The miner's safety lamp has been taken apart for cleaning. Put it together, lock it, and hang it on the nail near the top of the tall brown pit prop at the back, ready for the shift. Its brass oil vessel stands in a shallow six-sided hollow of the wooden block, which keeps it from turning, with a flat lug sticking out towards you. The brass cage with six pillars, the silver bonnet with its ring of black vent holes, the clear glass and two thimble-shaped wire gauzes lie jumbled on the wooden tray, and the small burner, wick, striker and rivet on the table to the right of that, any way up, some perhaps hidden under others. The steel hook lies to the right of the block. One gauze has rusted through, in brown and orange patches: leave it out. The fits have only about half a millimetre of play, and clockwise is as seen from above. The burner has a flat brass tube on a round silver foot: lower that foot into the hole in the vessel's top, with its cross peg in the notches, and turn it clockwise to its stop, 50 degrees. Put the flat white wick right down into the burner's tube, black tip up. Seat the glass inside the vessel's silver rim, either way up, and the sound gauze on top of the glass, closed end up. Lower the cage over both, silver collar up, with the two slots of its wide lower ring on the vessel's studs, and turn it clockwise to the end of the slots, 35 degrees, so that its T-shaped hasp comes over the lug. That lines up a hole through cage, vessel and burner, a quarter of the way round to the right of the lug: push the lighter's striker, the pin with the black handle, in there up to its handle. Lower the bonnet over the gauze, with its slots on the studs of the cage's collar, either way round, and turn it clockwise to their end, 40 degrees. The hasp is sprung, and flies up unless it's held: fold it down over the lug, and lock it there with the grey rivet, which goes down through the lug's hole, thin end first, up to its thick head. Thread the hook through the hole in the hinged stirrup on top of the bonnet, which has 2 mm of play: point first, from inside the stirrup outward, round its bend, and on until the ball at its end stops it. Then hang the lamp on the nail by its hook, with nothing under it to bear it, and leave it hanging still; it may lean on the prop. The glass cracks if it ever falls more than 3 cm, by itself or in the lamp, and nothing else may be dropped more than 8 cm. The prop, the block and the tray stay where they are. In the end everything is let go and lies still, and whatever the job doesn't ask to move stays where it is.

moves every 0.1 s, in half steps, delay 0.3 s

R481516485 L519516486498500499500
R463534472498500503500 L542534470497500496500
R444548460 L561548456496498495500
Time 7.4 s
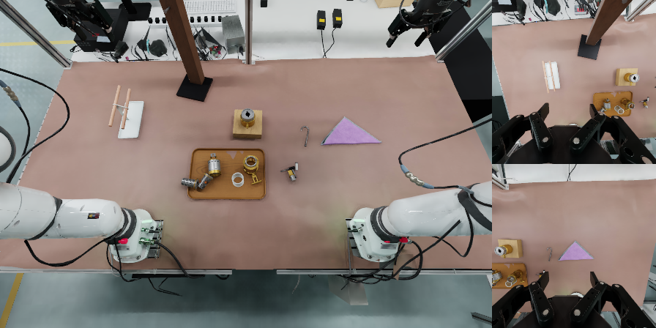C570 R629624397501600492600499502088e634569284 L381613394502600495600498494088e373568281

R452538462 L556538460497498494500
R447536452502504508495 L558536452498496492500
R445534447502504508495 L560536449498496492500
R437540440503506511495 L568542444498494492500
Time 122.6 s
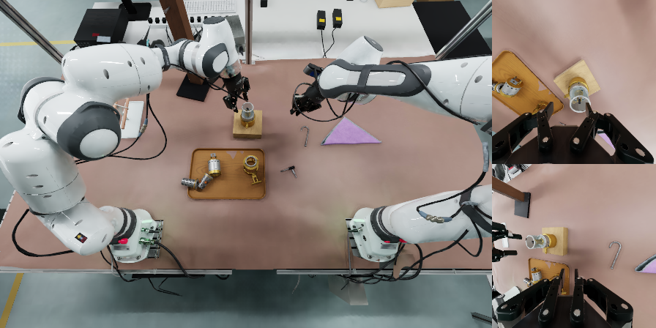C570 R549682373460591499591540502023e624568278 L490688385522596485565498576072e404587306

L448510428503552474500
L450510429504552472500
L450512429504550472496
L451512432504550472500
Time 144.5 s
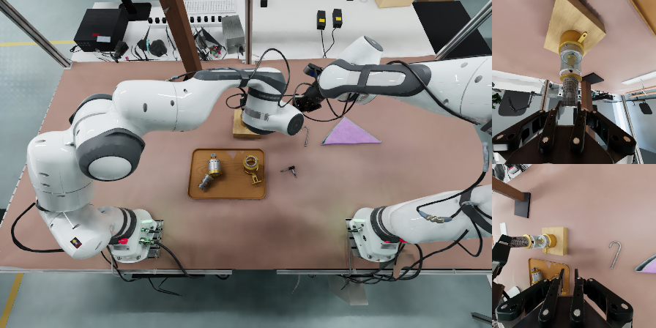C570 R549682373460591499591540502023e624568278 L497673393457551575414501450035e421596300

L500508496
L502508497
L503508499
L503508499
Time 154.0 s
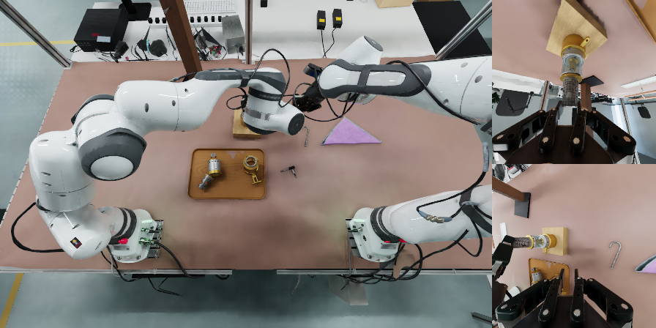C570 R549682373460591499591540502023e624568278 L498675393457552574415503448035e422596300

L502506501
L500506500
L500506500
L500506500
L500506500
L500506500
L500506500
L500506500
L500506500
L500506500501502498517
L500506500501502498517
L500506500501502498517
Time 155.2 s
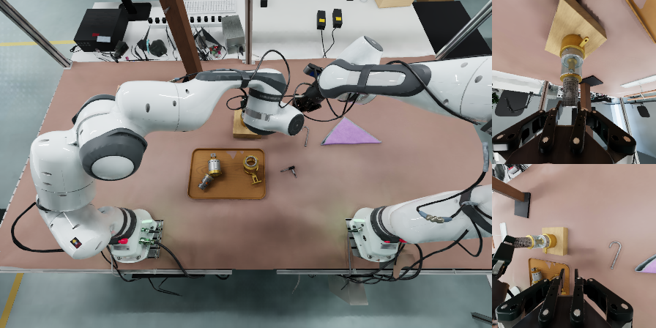C570 R549682373460591499591541502023e624568278 L497676393457552574415503448035e422597301

L499502502501502498510
L497486505
L499474506
L500472504
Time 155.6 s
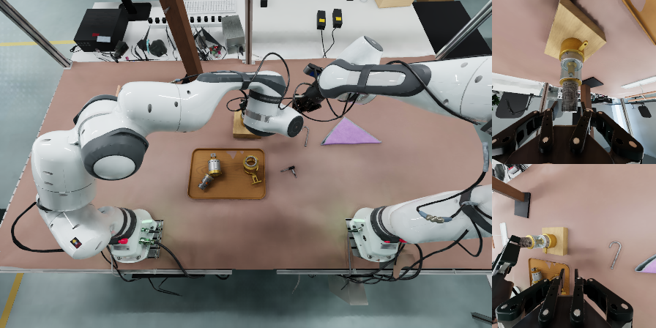C570 R549682373460591499591541502023e624568278 L498679392457553573414502449052e422597301

L499474502
L499482502
L498492499
hold
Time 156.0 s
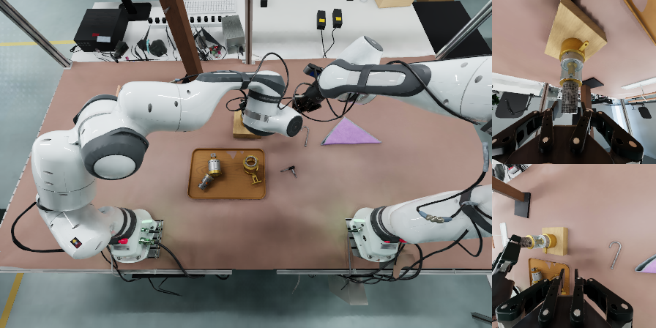C570 R549682373460591499591541502023e624568278 L497678393458553573414503448052e422597301

L500486491
L504468484500498504500
L510452478
L514442471
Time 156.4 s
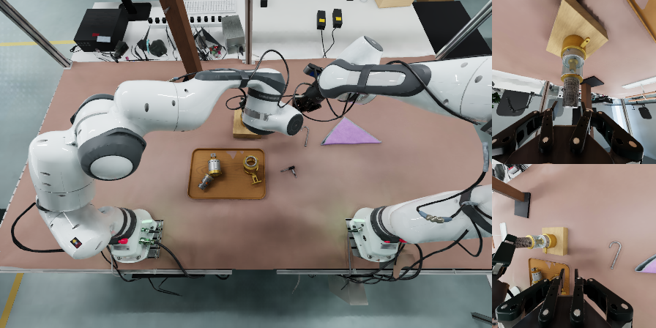C570 R549682373460591499591541502023e624568278 L498676393458553574414504449052e421596300

L502452467497494489500
L488468468494488474500
L470488472492482461500
L455506473489480453500
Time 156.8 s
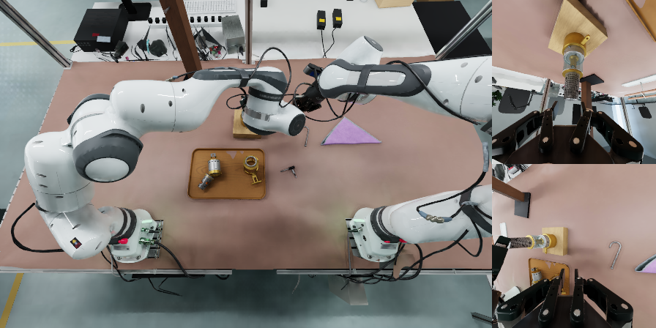C570 R549682373460591499591541502023e624568278 L499669391459551575414506449052e420593299

L448516474489478450500
L445518472487478449500
L458514472504452431500
L472508473520430418500
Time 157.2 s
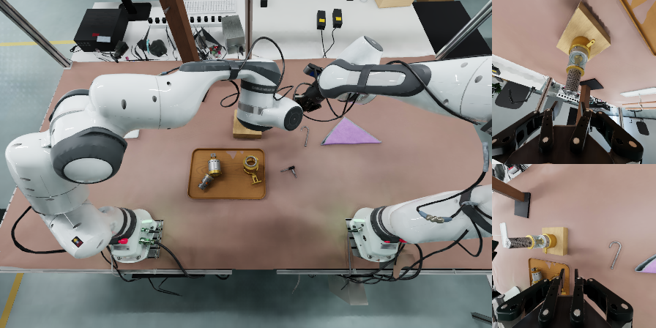C570 R549682373460591499591541502023e624568278 L497667389464559573420520444052e415588297

L488506473519438433500
R480504482493514501500 L500508475523428426500
R461506463485526503500 L503506481529418415500
R443512446477538504500 L492508482519426421500
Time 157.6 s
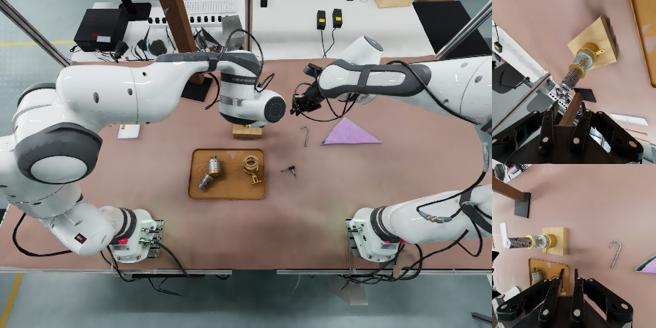C570 R549682373459591499591541502023e624568278 L491669388470566569445547431052e408582295

R436516435474544502500 L480510482506444432500
R437520433474546502510 L466510479494460442500
R439522437475548500510 L457508478488468448500
R442524440475548500516 L450506479484470450500
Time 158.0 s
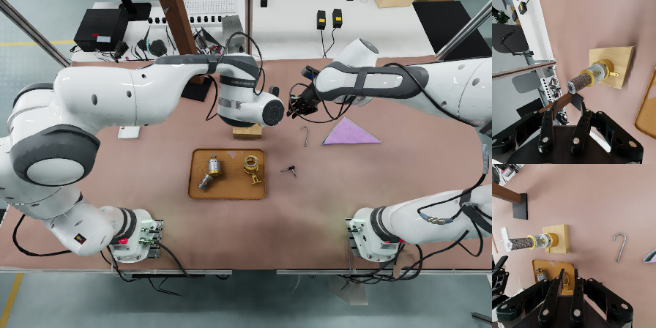C570 R542682367458591496590541486023e623568277 L490671386472568567499570429052e406580293

R443524441475550500506 L449506476483470452500
R441526442475550500513 L453506474483468452500
R440528444476550498507 L455508473484468455500
R439532445476548498514 L458508472481468455500
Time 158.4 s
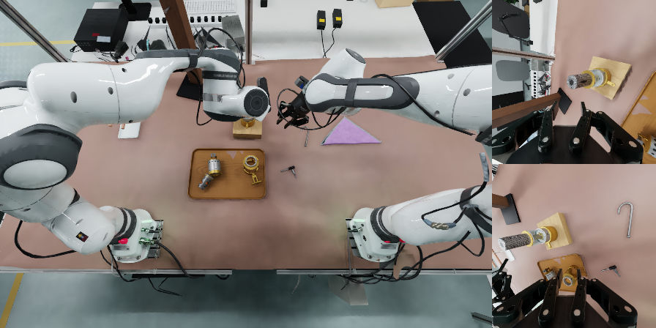C570 R533683358457590493585538464037e622568276 L485673386481577561524564427052e400577291

R439534445474548497506 L460506473481468455500
R439536445473548499513 L461506476480466457500
R438536447473548499507 L462504479480466457500
R437538449473548499514 L464502478479466459500
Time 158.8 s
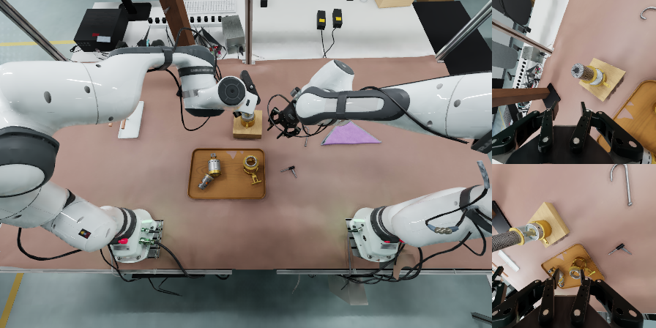C570 R523686348456589490574530439053e620569276 L478675383492585552550548428052e393572286

R437540449474548497506 L466502479477466460500
R436542451472548496509 L465500481476464461500
R434544450472548496500 L465498481476466461500
R436552458471548498500 L466498483476468464500
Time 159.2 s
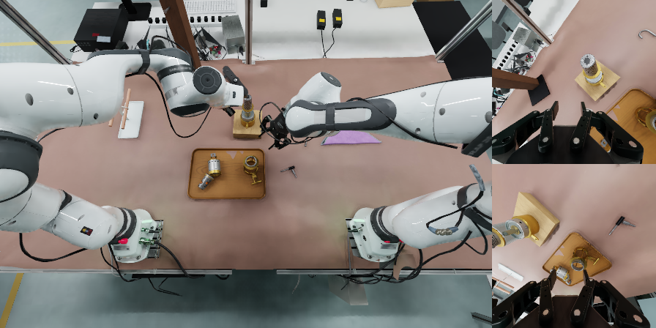C570 R515689340454588487561520423064e617569277 L472677381501590543568532433052e389570282

R438558463471548498500 L466498483475468466500
R453548481479536500500 L466498483475468468500
R469534494488522500500 L470496484473470467500
R481518505495514502500 L470496484472470468500
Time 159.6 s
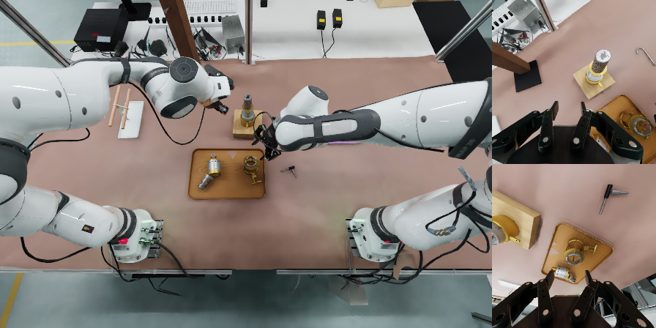C570 R506695330453587485540506409070e613571281 L465680378512594532585507447052e385568278

R486508508497510501500 L471496486472470468500
R489502508499508502500 L471496486471470470500
R492502507500508500500 L473496483470470472500
R494504503 L485492485477480480500
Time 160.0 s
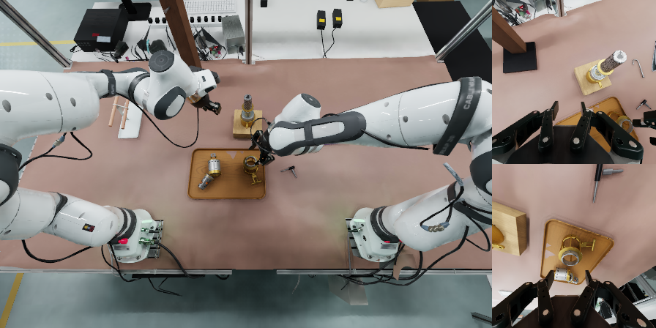C570 R503699329453587483534501406070e610573284 L459681376522595521592487464052e383567275

R495506502 L489490483476482482500
R497506498 L495488481476484482500
R498504499 L496486482476486482500
L501484487483492486500
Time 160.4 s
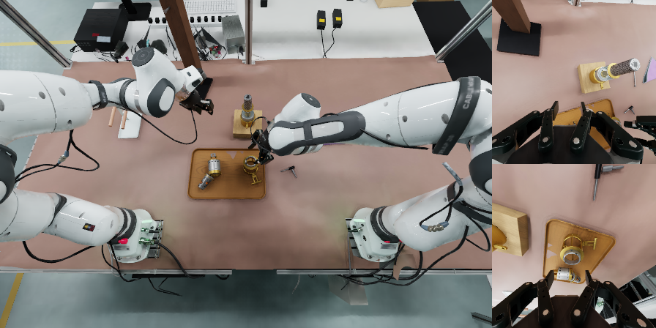C570 R503699329452586485531501405070e610573284 L453683375529595514594474480052e381567274

L504484489484492487500
L507484488484492484500
L505484487482492483500
L501484489482490483500
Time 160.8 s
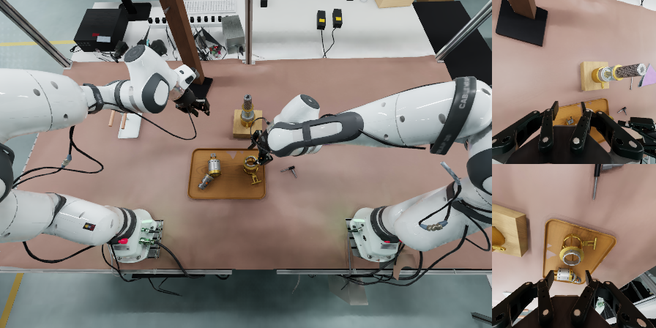C570 R502700329452586485531500405070e610574285 L450684374533594509594468490052e381567274

L503484490483492486500
L511482492489498487500
L518480492492500489500
L523478495494502490500
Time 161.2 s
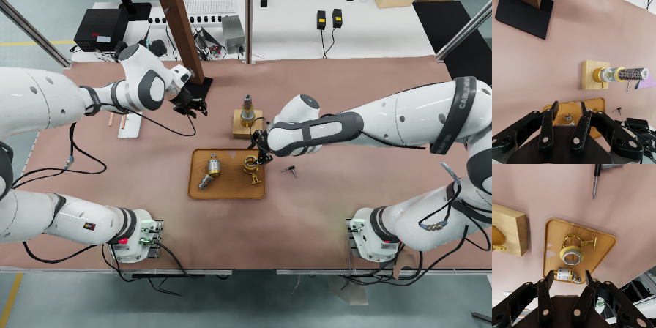C570 R502700329452586485531501405070e610574285 L447684373536593504593464501052e380567274

L524478493496504491500
L523478495496504491500
L525478496496504491500
L522480498498504492500
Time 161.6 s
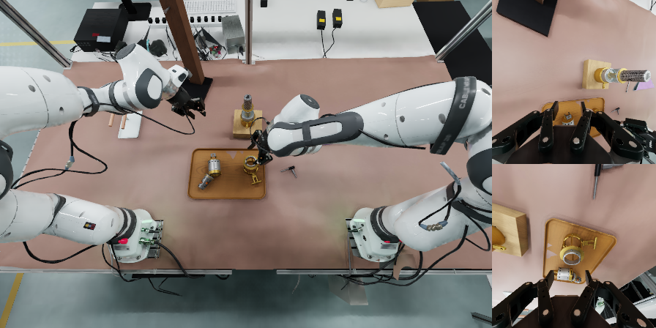C570 R502700329452586485531501405070e610574285 L446685372537593503593463502052e380567274

L518486501498504495500
L511492501
L506500501
L503502502
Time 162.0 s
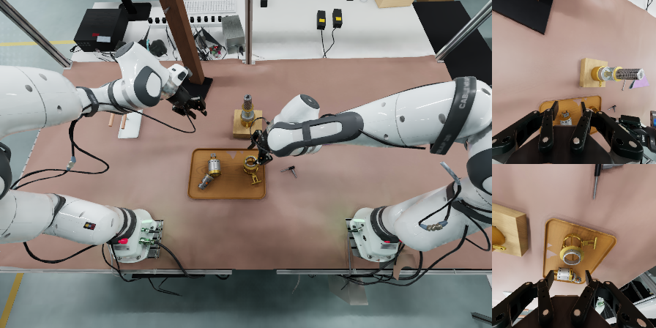C570 R502700329452586485531501405070e610574285 L448682372540592501592460502052e380567274

L502504501
L502506501
L502506501
L501506503
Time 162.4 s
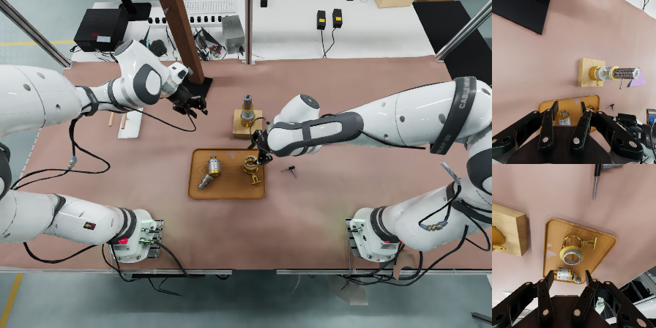C570 R502700329452586485531501405070e610574285 L449681371541591500591459501052e380567274

L501506503
L501506503
L501504503
L501504503
hold
L500500504
L500498504
L500498504
hold
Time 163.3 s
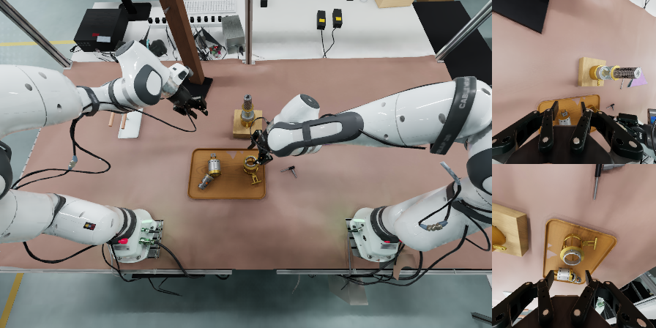C570 R502700330452586485531501405070e610574285 L449682371541591500591459501052e380567274

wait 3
R499514497
R496528495
R494542494498498499500
R489552496
R487548502
R485548506
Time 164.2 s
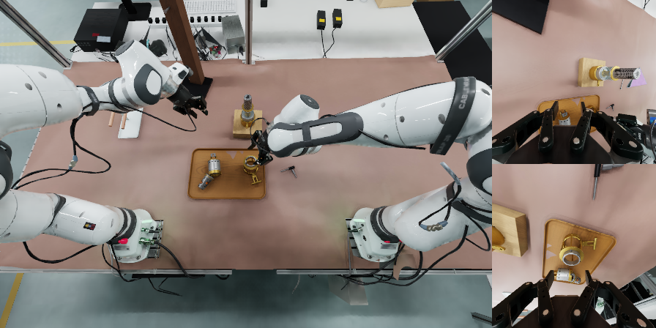C570 R502701328453587484531500405070e609574285 L449682372541591500591459501052e380567274

R483544506
R480538507
R479534509
R479526509500496504500
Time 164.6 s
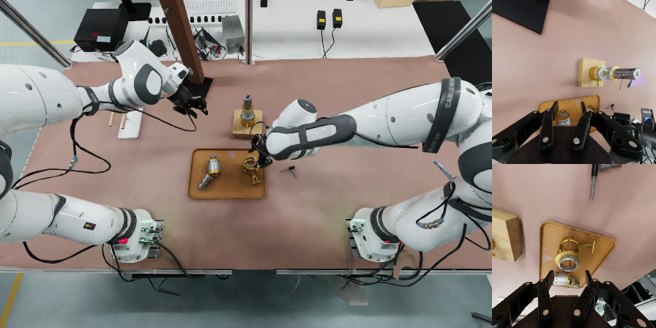C570 R503705327454587484531499405070e608575287 L449682372541591500591459501052e380567274

R479526509502494505500
R479528509502494505500
R481526510502496505500
R481524510
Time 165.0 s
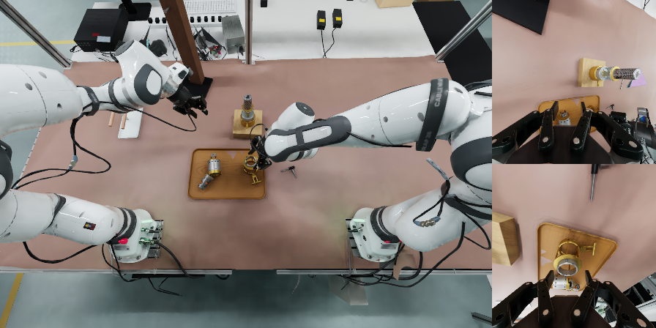C570 R502709327454587483530498405070e606577289 L449682372541591500591459501052e380567274

R479522509
R479518509502496505500
R480516507502496505500
R480514507502496505500
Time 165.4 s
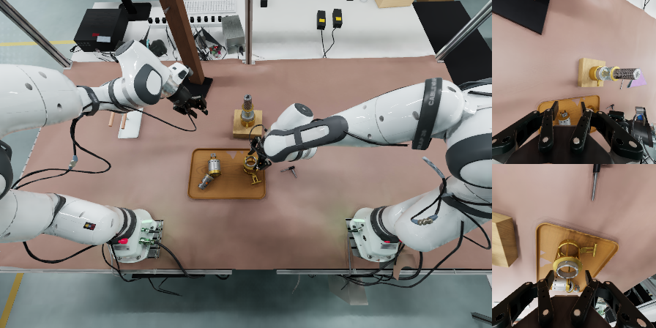C570 R502710327454587483531498405070e605577290 L449682372541591500591459501052e380567274

R482514508503496504500
R482514508503496504500
R482514508503496504500
R486514508
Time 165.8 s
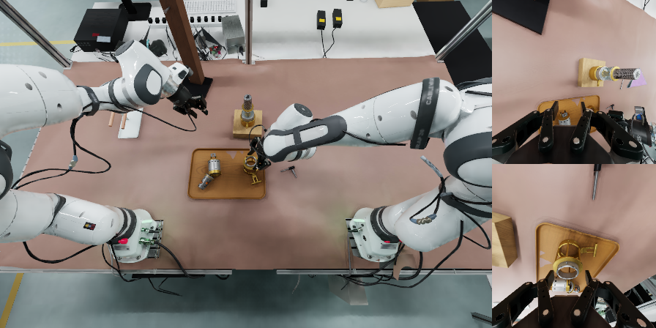C570 R502711327454587483531498405070e605578291 L449682372541591500591459501052e380567274

R490512506
R494506503
R497500501499502502493
R500496500499502502493
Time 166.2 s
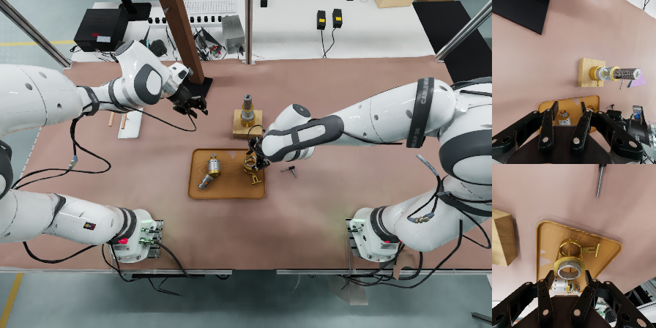C570 R500712328454587483533499405070e604579292 L449682372541591500591459501052e380567274

R501492498499502502493
R502492497
R502494497
R504494497
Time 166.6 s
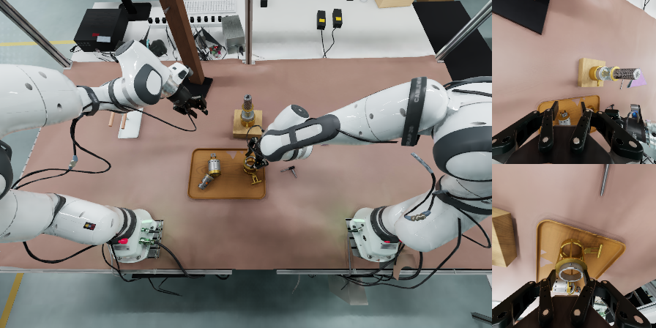C570 R499713329453587483533499406063e603580294 L449682372541591500591459501052e380567274

R504494497
R505494498
R505494498
R505496498
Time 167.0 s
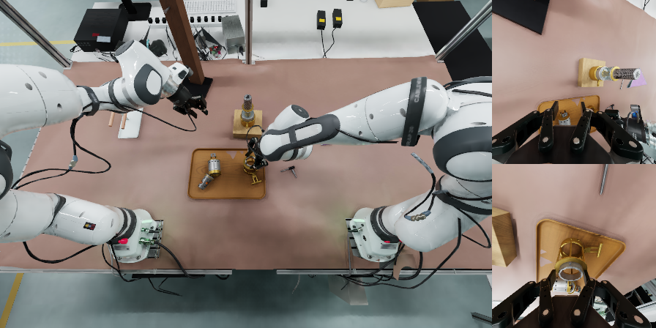C570 R499713328453586483532499405063e603580294 L449682372541591500591459501052e380567274

R505496498
R505498498
R506498497
R506500497
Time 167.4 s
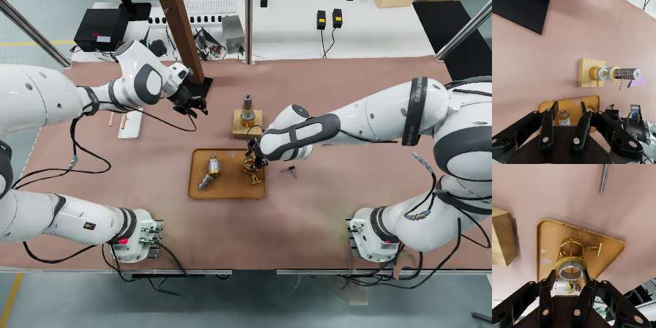C570 R499713329452586483532499405063e603580294 L449682372541591500591459501052e380567274

R506500497
R504500497
hold
hold
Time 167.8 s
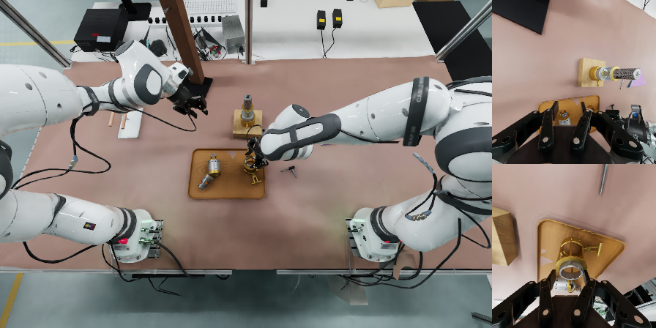C570 R499713328452586483532499405063e603580294 L449682372541591500591459501052e380567274

hold
R500500500500500500460
R500500500500500500460
R500500500500500500460
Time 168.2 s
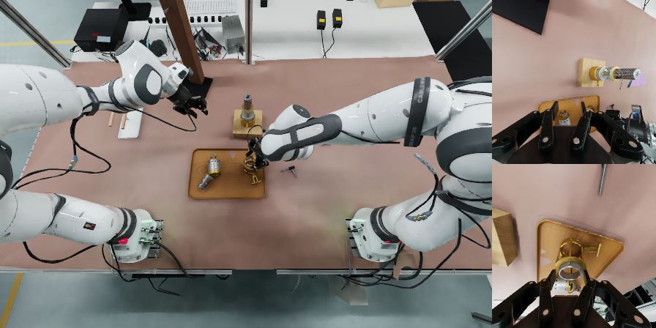C570 R500712328453586483532499405063e604579293 L449682372541591500591459501052e380567274

R500502500500500500460
R500502500500500500460
R500502500500500500460
hold
